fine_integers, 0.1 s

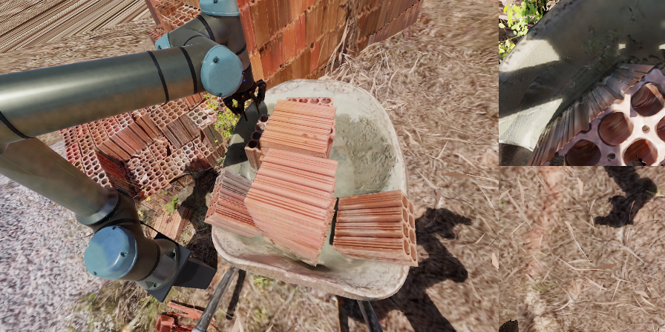R 383 -558 806, 49 2 -87, -1 100 1, 88. L 535 367 599, 4 1 -100, 80 -61 3, 42. Camera 119 46 1041, 41 42 -81, 45 -87 -22
38260,-55782,80622,-129,26345,236,8759,53532,36731,59929,28025,13899,603,4248

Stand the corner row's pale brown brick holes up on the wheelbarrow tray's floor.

38261,-55782,80623,-130,26344,235,8760,53129,37483,63654,28032,13878,593,4242
